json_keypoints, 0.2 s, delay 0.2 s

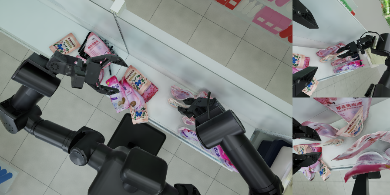R 377 -51 194, -4 31 -95, -97 21 11, 34. L 329 223 350, 32 -82 -48, -90 -11 -42, 103. Camera 265 93 989, 7 4 -100, 51 -86 0
{"right": {"points": [381.7, -88.6, 308.2, 403.2, -56.7, 191.4, 350.9, -45.3, 197.4]}, "left": {"points": [290.4, 320.8, 407.8, 273.8, 216.5, 324.0, 384.4, 229.5, 376.2]}}

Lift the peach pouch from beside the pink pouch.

{"right": {"points": [371.7, -82.7, 346.8, 395.0, -53.3, 229.6, 347.5, -27.2, 239.6]}, "left": {"points": [290.4, 321.0, 408.1, 273.7, 216.8, 324.2, 384.3, 229.6, 376.4]}}
